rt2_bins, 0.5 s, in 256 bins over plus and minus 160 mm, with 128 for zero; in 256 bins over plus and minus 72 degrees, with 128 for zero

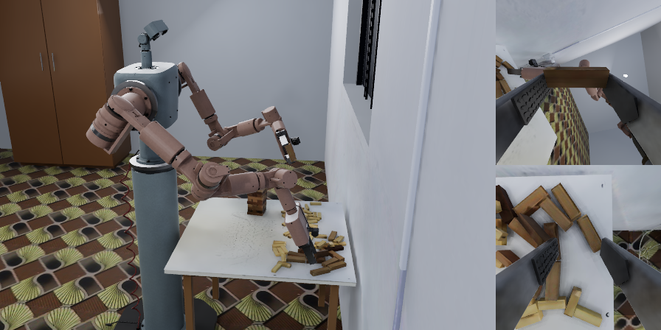R 632 -257 55, 41 0 -91, -2 -100 -1, 56. L 533 -15 355, 17 -99 -3, -35 -9 93, 69. Camera 562 -1776 946, -10 93 -34, 99 10 0

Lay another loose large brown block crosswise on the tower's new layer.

0 128 127 127 128 128 128 81 104 119 119 136 131 119 75
